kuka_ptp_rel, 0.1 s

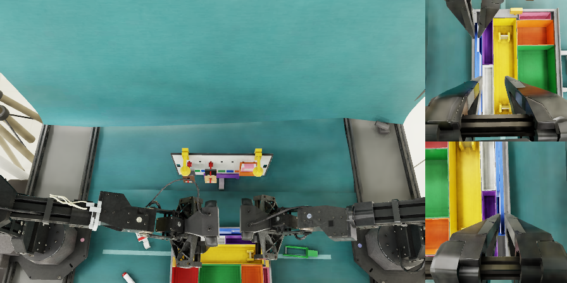R joints -3 -3 41 3 17 -6, 27 -67 112, 4 58 -81, 100 -2 4, 3. L joints -1 -3 25 2 32 -2, -4 22 180, 1 -58 -82, -100 -1 0, 26. Camera -147 -4 1031, 42 3 -91, 2 -100 -2

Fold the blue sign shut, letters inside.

R: PTP_REL {A1 -0.02, A2 0.08, A3 -0.03, A4 0.05, A5 0.01, A6 -0.06}
R: GRIP(0.0)
L: GRIP(26.0)
